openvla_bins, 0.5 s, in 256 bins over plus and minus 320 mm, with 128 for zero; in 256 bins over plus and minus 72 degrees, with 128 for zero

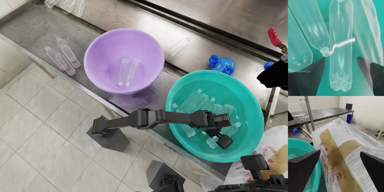R 420 277 435, 91 4 42, 16 90 -42, 82. L 393 222 738, 62 55 56, 35 45 -83, 66. Camera 840, 1 -41 -91

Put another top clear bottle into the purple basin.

128 128 128 128 128 128 242 130 130 130 128 128 128 195
